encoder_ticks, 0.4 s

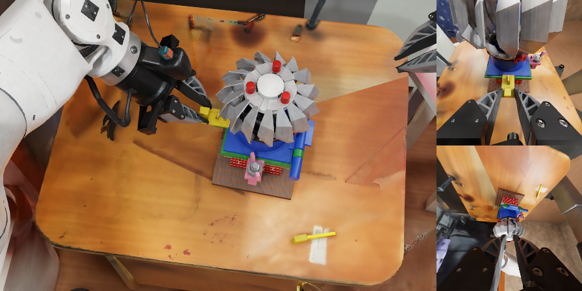R joints 3 -56 -60 -39 -85 33 -82, 490 -226 262, -7 76 -64, -100 -9 1, 16. L joints 26 -77 2 -26 -34 -16 -68, 494 35 110, -15 -64 -75, -97 23 0, 22. Camera 95 19 924, 39 -1 -92, -2 -100 0
2088,1411,1367,1604,1084,2428,1120,16,2341,1173,2075,1755,1665,1861,1278,22

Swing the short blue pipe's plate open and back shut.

2088,1411,1367,1604,1084,2428,1120,16,2341,1174,2075,1750,1665,1863,1281,14
